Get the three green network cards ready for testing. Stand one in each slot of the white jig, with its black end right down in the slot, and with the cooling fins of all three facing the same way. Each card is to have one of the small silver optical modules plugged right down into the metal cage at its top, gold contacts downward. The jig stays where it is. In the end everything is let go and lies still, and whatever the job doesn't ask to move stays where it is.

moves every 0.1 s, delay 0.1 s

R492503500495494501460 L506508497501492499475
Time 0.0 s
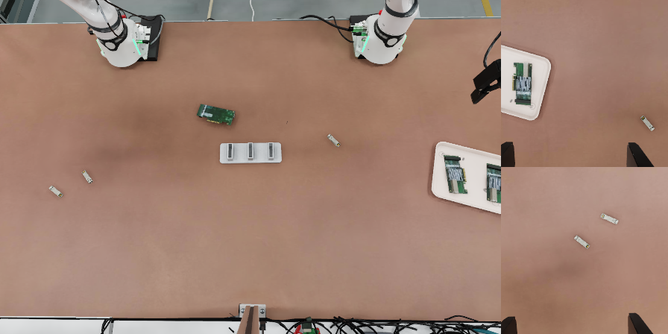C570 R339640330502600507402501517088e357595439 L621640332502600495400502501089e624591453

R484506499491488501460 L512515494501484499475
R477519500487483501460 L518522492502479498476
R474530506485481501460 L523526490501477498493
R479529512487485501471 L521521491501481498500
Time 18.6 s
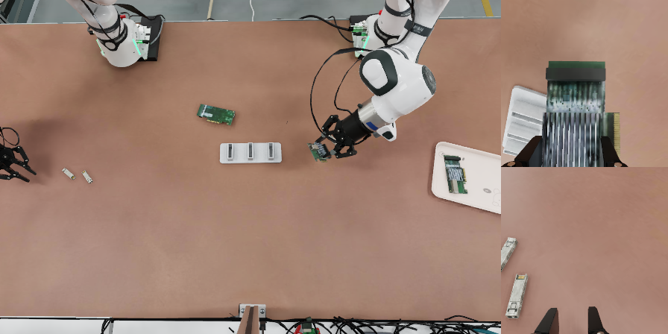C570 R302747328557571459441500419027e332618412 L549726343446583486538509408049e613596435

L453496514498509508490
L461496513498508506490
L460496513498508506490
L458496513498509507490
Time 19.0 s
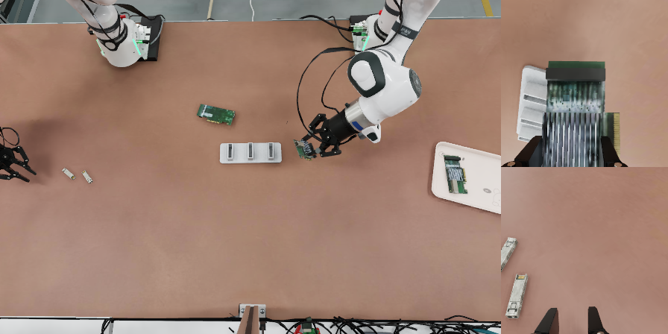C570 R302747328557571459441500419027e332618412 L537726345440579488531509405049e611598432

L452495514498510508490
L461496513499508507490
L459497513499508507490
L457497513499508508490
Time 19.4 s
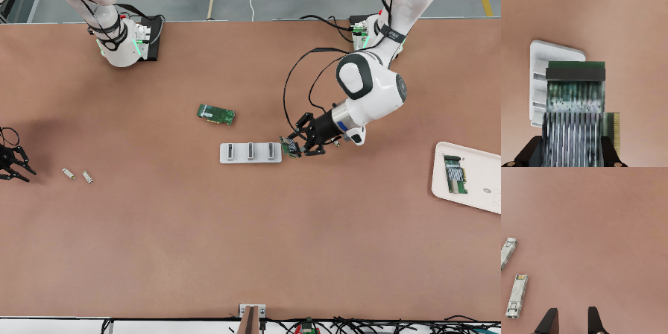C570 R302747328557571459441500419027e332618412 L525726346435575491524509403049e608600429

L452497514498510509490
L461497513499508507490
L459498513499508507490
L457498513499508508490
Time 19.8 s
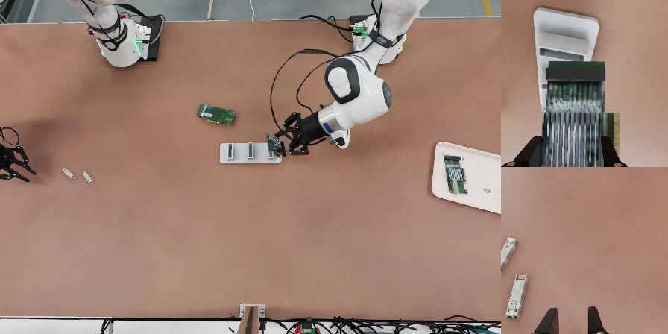C570 R302747328557571459441500419027e332618412 L514726348430571495516509402049e606603424

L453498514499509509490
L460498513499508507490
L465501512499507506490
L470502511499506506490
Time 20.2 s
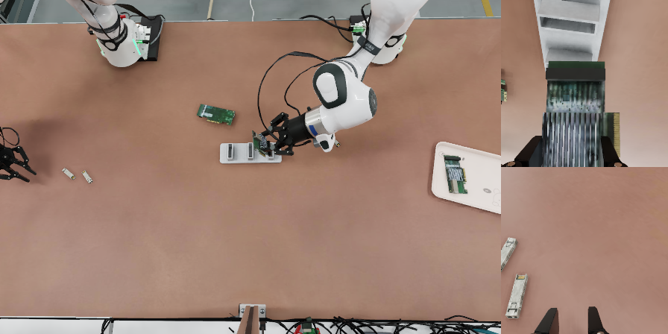C570 R302747328557571459441500419027e332618412 L502727350425566499509510401049e603607420

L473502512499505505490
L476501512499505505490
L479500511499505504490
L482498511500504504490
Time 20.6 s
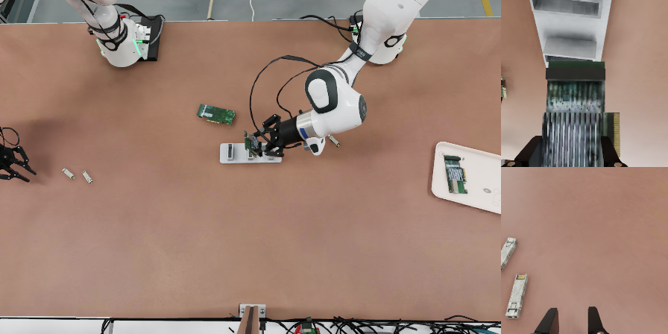C570 R302747328557571459441500419027e332618412 L496730350423564502505509401049e600610416

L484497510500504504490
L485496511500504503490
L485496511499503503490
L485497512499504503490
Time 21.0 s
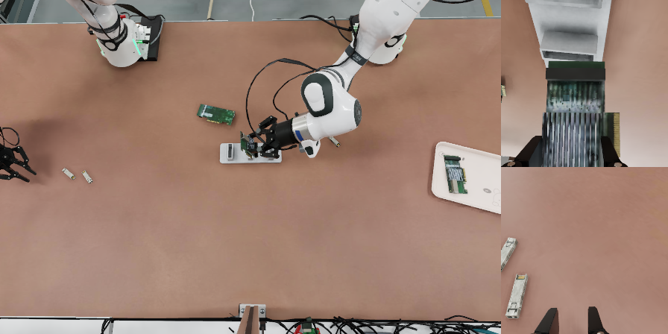C570 R302747328557571459441500419027e332618412 L493731350422563503504510401049e599613414

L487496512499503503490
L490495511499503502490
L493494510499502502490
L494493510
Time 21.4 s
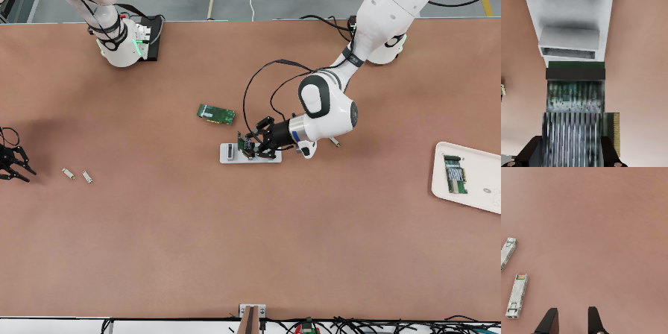C570 R302747328557571459441500419027e332618412 L490732351421562504502509400049e598614413

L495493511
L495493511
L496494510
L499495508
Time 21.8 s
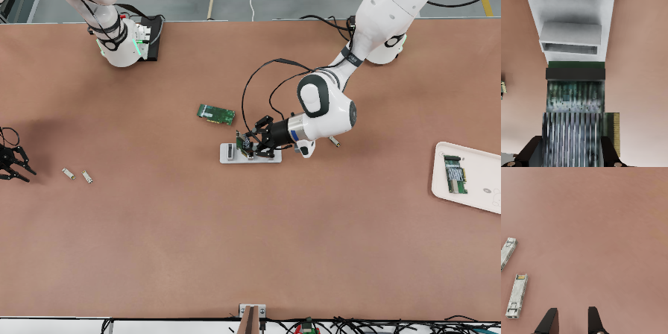C570 R302747328557571459441500419027e332618412 L489731352421561504501509400049e598614413

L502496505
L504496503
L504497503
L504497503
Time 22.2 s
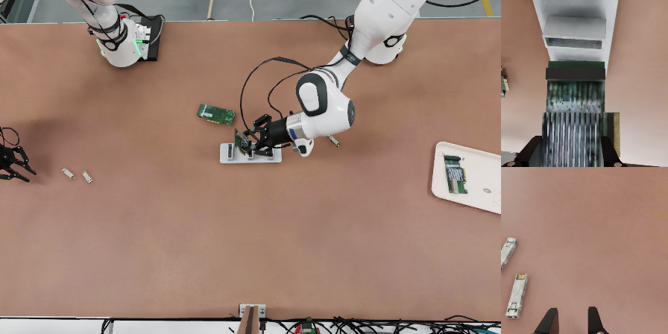C570 R302747328557571459441500419027e332618412 L488731353420560505501508400049e598614414

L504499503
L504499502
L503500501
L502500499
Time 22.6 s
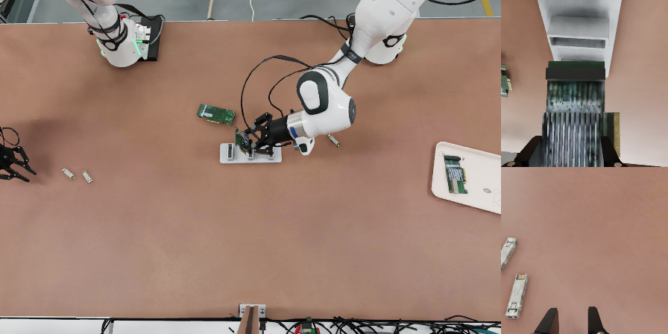C570 R302747328557571459441500419027e332618412 L489730354421561505500508400049e598613414

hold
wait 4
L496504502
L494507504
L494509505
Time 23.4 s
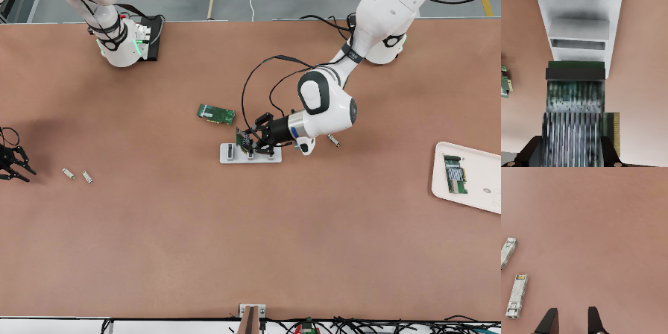C570 R302747328557571459441500419027e332618412 L489730354421561505501509400049e598613415

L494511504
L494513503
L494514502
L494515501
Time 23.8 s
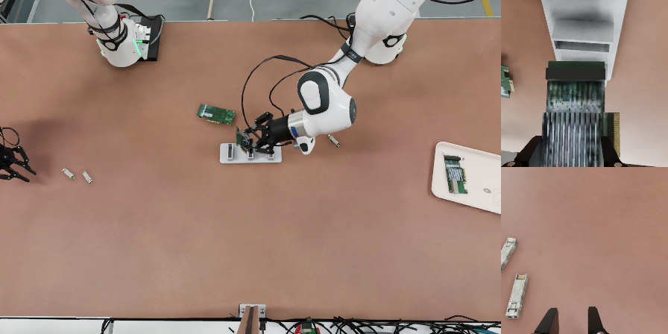C570 R302747328557571459441500419027e332618412 L489731354420560505501509400049e598613414

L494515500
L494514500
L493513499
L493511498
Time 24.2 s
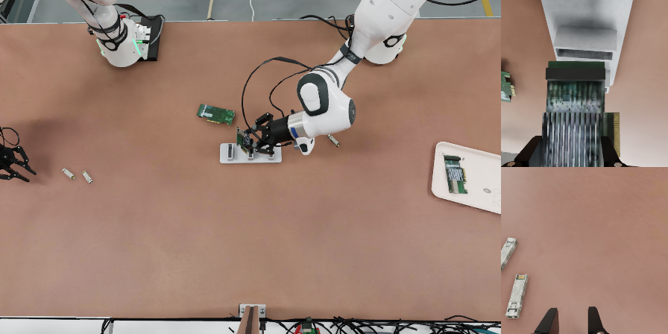C570 R302747328557571459441500419027e332618412 L489733355420560505500509400049e598614414

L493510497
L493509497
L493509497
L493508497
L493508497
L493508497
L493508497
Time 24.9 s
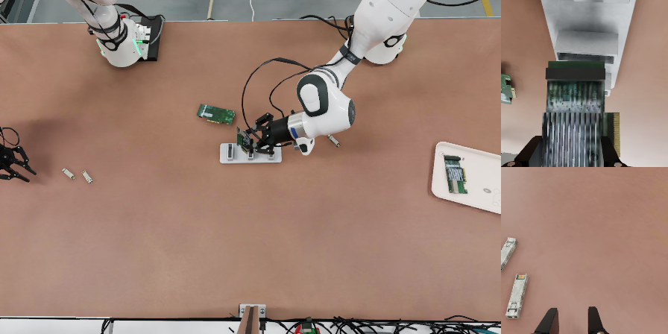C570 R302747328557571459441500419027e332618412 L489734356420560506500510400049e598614413

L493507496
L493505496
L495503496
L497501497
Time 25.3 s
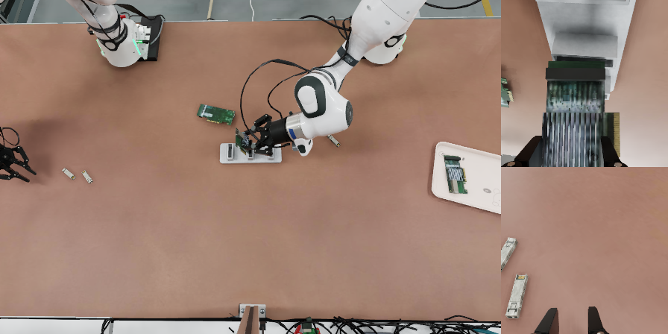C570 R302747328557571459441500419027e332618412 L488736355420560505500509400049e597616412

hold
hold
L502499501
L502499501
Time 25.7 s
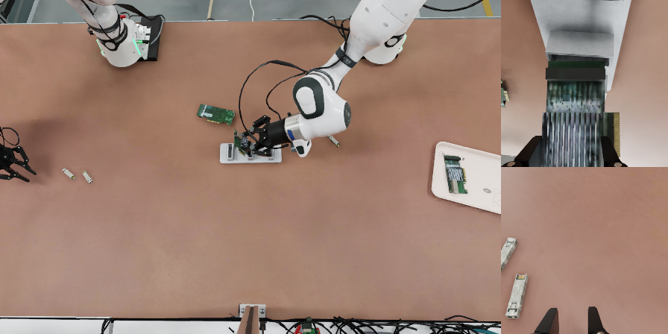C570 R302747328557571459441500419027e332618412 L487736354420560505501509400049e596616411

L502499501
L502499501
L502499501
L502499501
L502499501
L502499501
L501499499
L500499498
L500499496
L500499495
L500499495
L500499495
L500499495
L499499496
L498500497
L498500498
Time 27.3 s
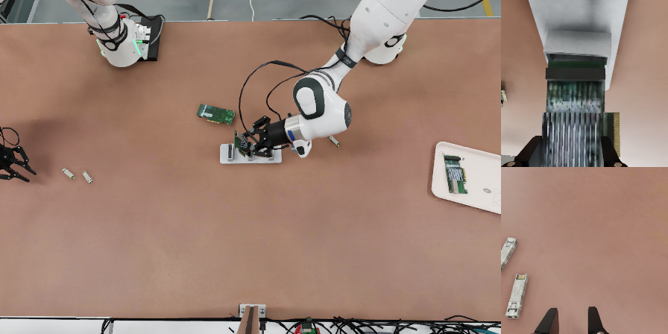C570 R302747328557571459441500419027e332618412 L487736354420560504501508400049e596616411

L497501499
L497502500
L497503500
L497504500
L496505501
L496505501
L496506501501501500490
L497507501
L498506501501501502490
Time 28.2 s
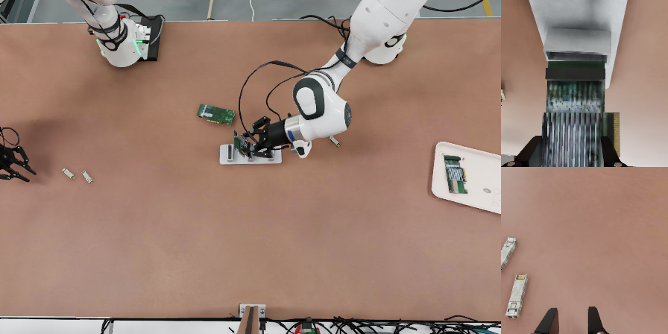C570 R302747328557571459441500419027e332618412 L487736353420560504501508400049e596617411

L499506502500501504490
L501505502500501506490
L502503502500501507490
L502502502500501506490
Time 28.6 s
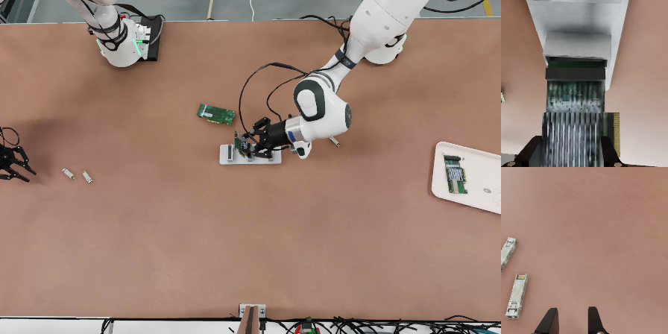C570 R302747328557571459441500419027e332618412 L487737353420559504501507400049e596617411

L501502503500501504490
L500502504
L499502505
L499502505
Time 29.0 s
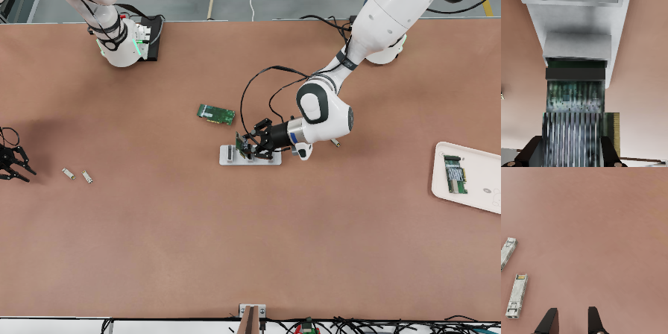C570 R302747328557571459441500419027e332618412 L488737352418557504500507400049e597618410

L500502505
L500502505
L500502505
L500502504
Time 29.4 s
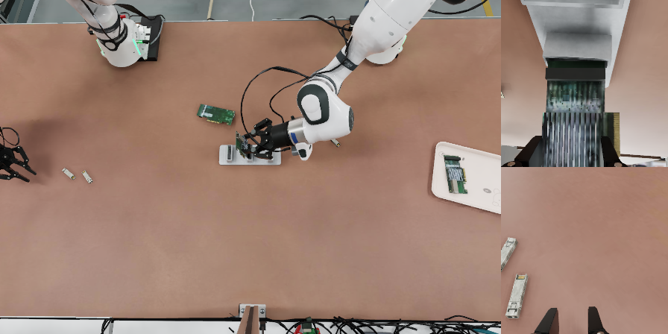C570 R302747328557571459441500419027e332618412 L488737353417555504500506400049e598618409

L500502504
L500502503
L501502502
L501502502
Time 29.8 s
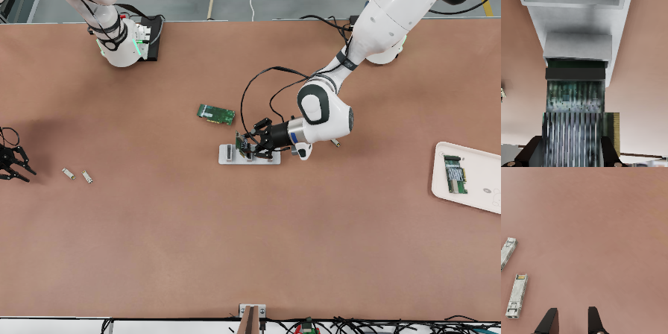C570 R302747328557571459441500419027e332618413 L487737353416555504500507400049e598618409

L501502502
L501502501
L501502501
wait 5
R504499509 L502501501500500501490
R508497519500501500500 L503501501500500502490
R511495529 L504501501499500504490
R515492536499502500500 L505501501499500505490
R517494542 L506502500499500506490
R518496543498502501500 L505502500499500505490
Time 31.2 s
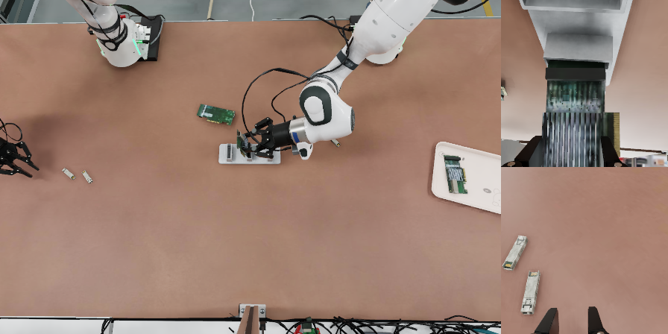C570 R304747334557571459440502420027e333615415 L488737354415552504500507400049e599618409

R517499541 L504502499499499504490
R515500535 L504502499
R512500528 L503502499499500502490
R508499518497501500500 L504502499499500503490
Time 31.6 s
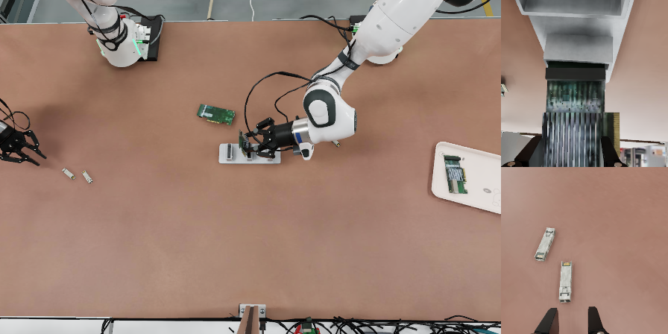C570 R308747344557572459439502421027e334610420 L489737354413548503500506400049e600619408

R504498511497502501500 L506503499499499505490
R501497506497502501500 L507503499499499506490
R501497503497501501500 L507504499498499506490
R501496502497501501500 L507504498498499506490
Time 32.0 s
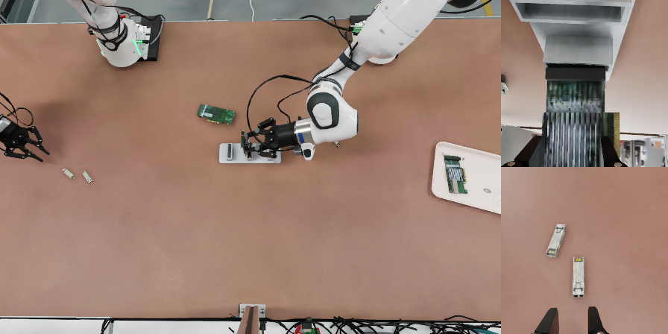C570 R309747347557572459439503421027e335609421 L490737355410544503500505400049e601619407

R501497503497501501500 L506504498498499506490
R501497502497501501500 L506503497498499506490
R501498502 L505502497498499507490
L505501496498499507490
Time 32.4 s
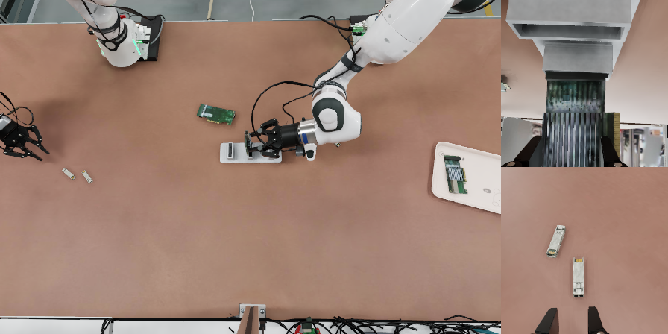C570 R309747348556571457439501421027e335609422 L492739356408539502500505400049e603621405

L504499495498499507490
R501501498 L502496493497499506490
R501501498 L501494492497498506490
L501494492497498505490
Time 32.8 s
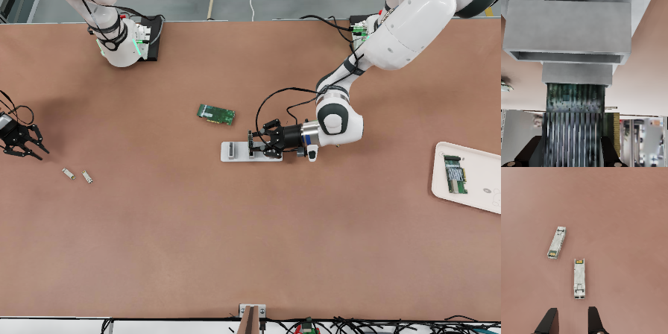C570 R310746348556571456438500421027e336608422 L493741357406534502500504400049e605623402

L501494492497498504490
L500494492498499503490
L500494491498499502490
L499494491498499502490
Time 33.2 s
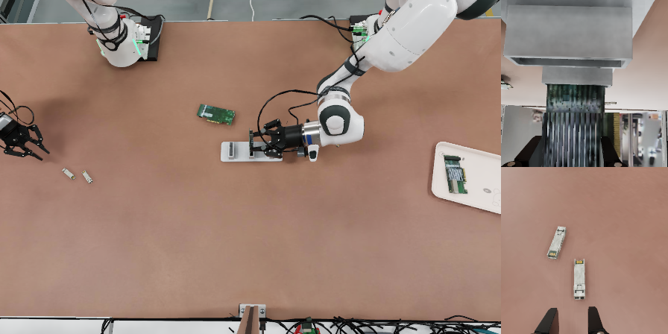C570 R310746348555571457439500421027e336608422 L494741357405532501500504400049e605623402

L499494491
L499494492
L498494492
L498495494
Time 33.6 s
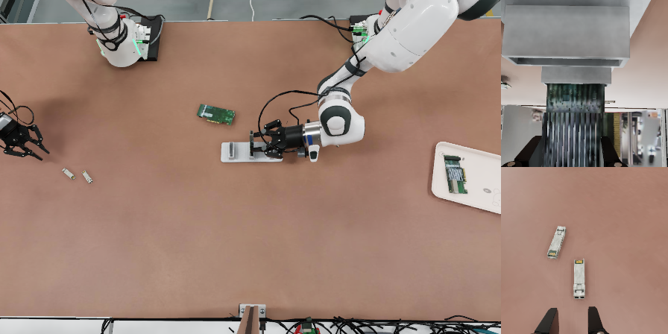C570 R310746348555571457439500421027e336608422 L494741356405532500500503400049e606623401

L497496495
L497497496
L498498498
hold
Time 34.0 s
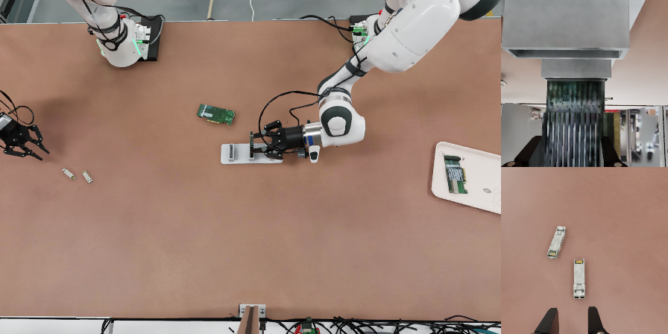C570 R310746348555571457439500421027e336608422 L494740355405531500501502400049e606623401

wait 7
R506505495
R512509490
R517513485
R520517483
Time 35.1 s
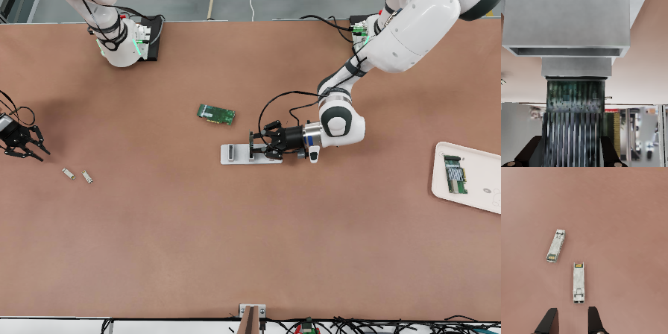C570 R311747346556570456438500421027e336608422 L494740354405530499501502400049e606624401

R518522484
R515525486
R508521490
R505520490
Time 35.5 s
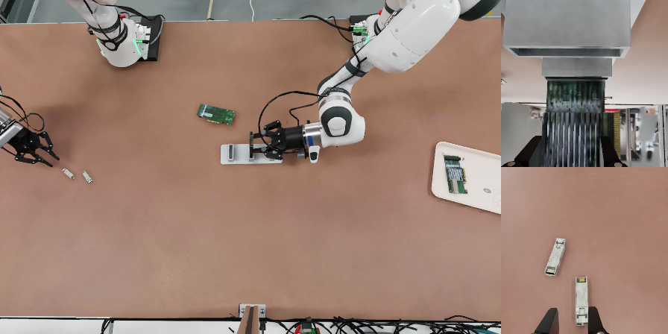C570 R318751343556570456438501422027e337610419 L494740355405530499501502400049e606624401

R503517490
R503516490
R503515491
R501512493
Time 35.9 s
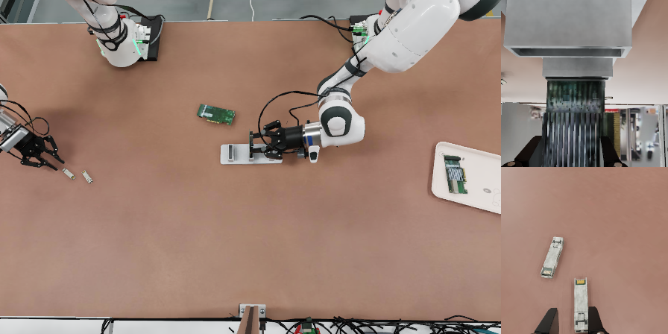C570 R320755341557570457437502422027e337612416 L494740355405530500501502400049e606624401

R501512494
R500512494
R500513494
R501513494
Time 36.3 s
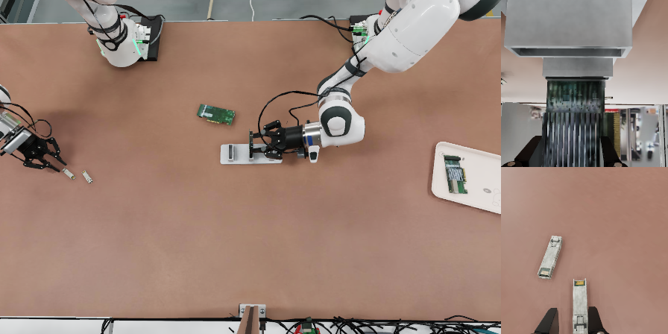C570 R321756340557570457437502422027e337613415 L494740355405530500501502400049e606624401

R501513495
R500511495
R499509496e495506496
R498507496e495505497
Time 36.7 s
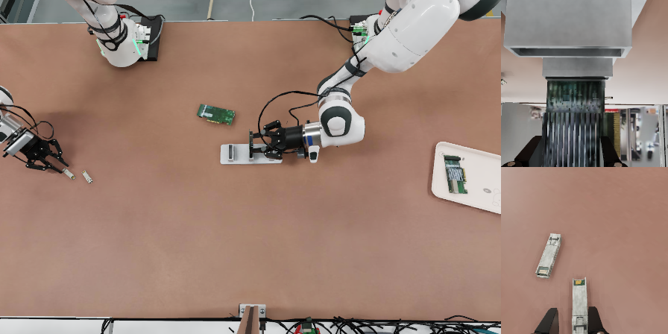C570 R321759340556570457437502422027e337615414 L494740355405530500501502400049e606624401

R498505496
R497504497
R496504498
R496504499
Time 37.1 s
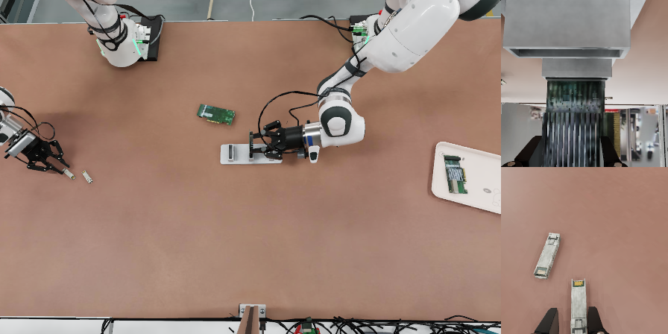C570 R322759339556571457438501422027e336615413 L494740355405530500501502400049e606624401

R497503499
R499502499
hold
hold
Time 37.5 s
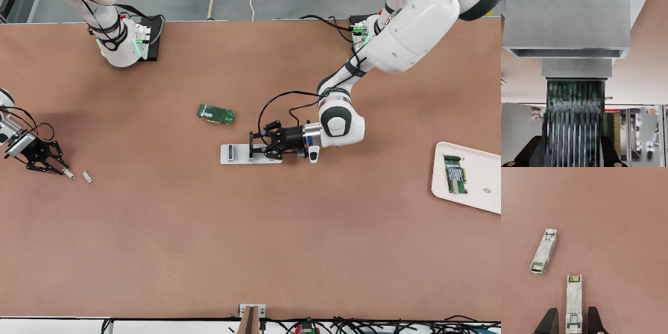C570 R321760339556571456438500421027e335616413 L494740355405530500501502400049e606624401

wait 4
L500502500
L500504500
L500505500
L500506500
L499506500
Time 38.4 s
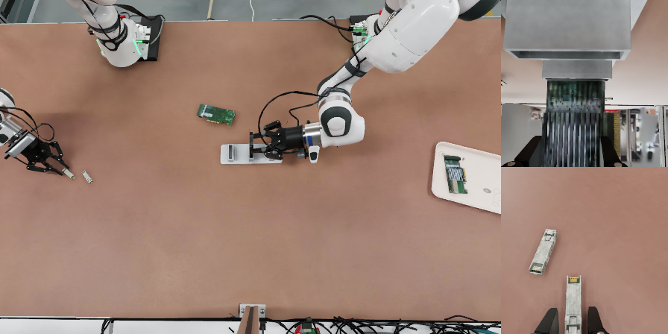C570 R321760338556571456438500421027e335616413 L494740355405531500501502400049e606624401

L499506499
R500499501500500499472 L499505499500500500517
R500499501500500499472 L499504499500500500517
R500499501500500499473 L499503499500500500517
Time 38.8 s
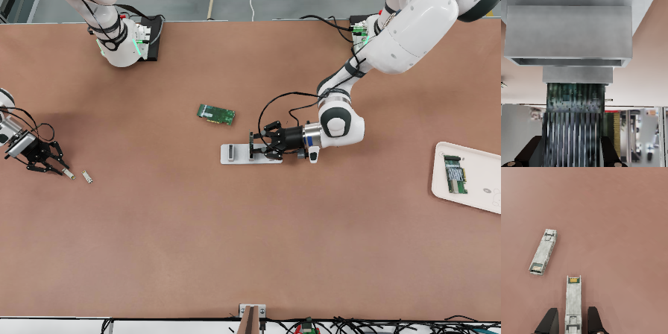C570 R321760338556571456438500421020e335616413 L494741355405531500501502400052e606624401

R500499501500500499487 L499502499499500500511
R500499501500500499487 L499502500
R500499501500500499487 L500503500
L500503500
L500502499
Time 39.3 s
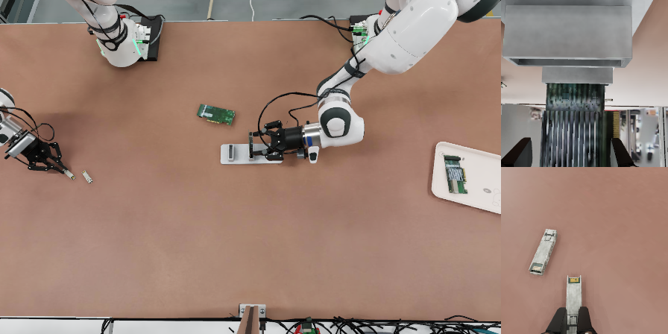C570 R321760338556571456438500421013e335616413 L494741355405531500501502400066e606624401

hold
hold
hold
R501497500
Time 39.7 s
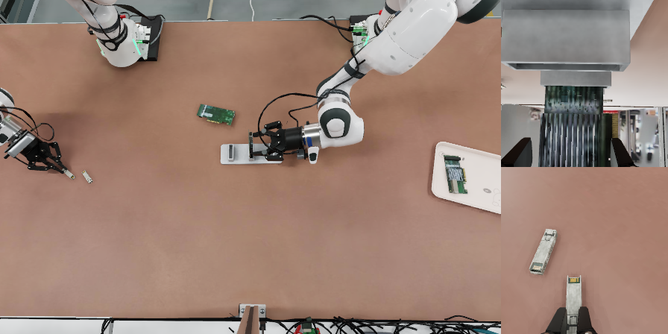C570 R321760339556571456438500421013e335616413 L494742354405531500501502400066e606625400

R501495500 L501500501
R501487500 L506498501
R500479500 L510497501
R509467498505501497490 L520493501
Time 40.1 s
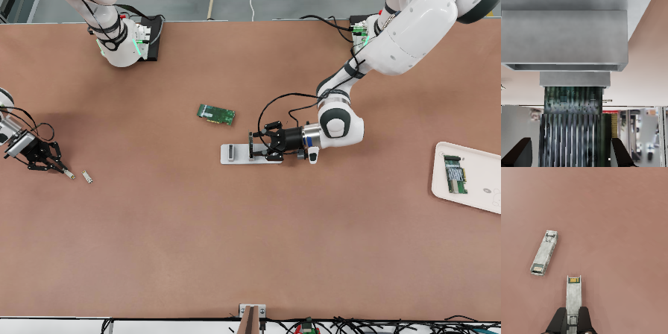C570 R321760339556570456438500421013e335615414 L494742354405531499501501400066e606625400

R519458496511502493490 L529490501
R521460495511503493490 L530487503
R526464494513504494490 L538479503501499496500
R530471495514504494490 L543473502501498491500
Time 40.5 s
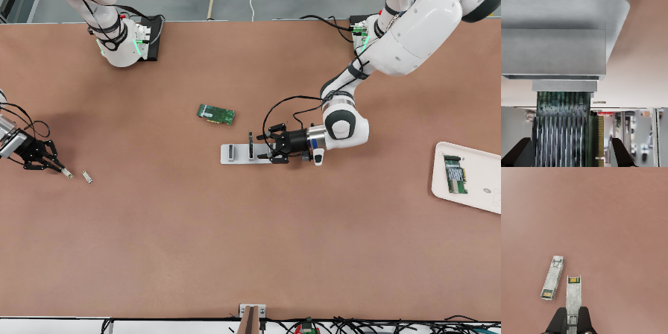C570 R324751337560569460437511423013e337612416 L499742351405532497504501400066e608623401

R531477497515504494490 L544470502502497488500
R535478496517505493490 L549471501504495484500
R536477495519506493490 L552475500505494481500
R529479496516505495490 L545481502505495483500
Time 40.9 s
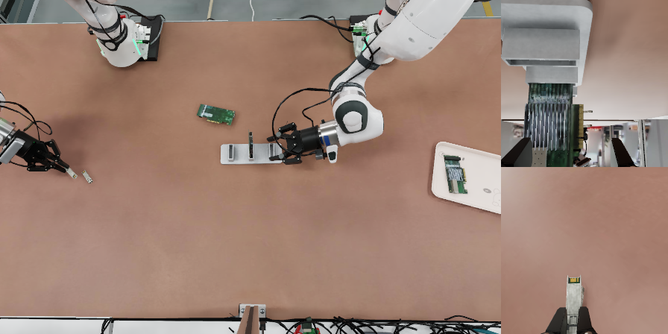C570 R333745335564570468435527429013e341609418 L509737347409542491510500400066e610615407

R531478494517505495490 L546484501505494482500
R534478494518506495490 L548488499506492481500
R528481495515505497490 L541491501506493484500
R531481495516506498490 L542491499506492484500
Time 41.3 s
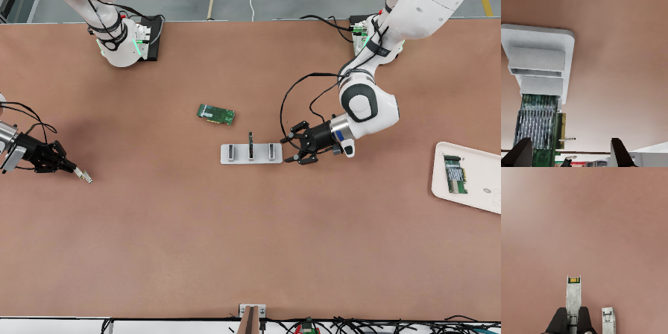C570 R343740333567570476433543439013e345608419 L521734344419557486518501402066e611607416

R535480495518506498490 L545491498506492482500
R530482496516505498490 L540492499506493484500
R533481495517506499490 L542491498506492484500
R535481495518507499490 L546491497507490483500
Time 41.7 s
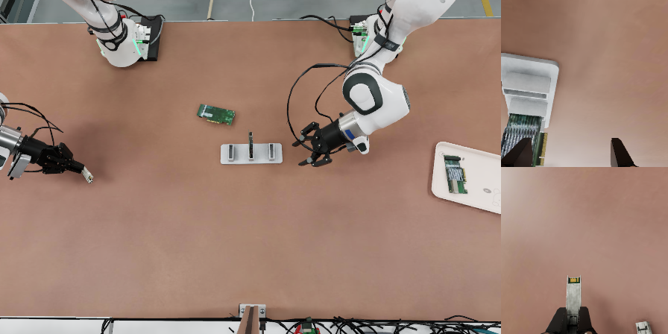C570 R351737332569571483432554450013e348607419 L530733340429569483525501403066e611604421

R532482496516506500490 L542493499507491485500
R535482496516506500490 L544492498507490485500
R537481496517507501490 L547493498507490484500
R533482497516506501490 L543494500507490486500
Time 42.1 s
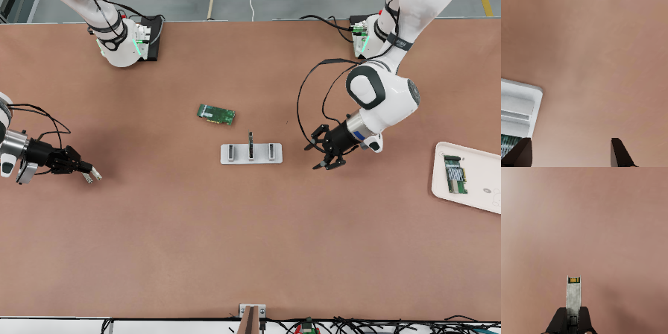C570 R361733331569572491430564467013e352606419 L543732336444581481534502406066e611601425

R535482497516506502490 L546493499507489486500
R537482497517507502490 L548494499508489485500
R534483497515507503490 L545494500508489486500
R536483497515507504490 L547494500508488486500
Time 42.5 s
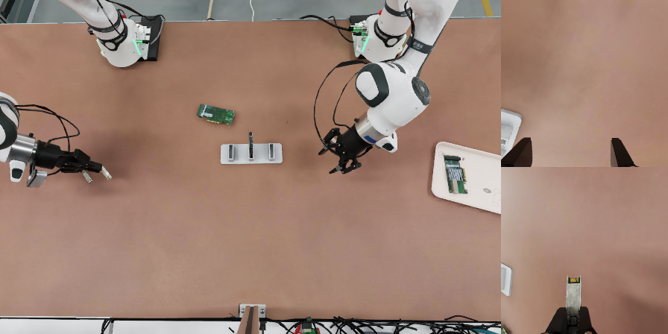C570 R372729330569572498428568484013e355605420 L555732332458589482544502410066e612600427

R538483498516507504490 L548495502509488486500
R536483499515507504490 L547495503510489487500
R537483499515508505490 L548495502510488488500
R537483499515508505490 L549494500510488488500
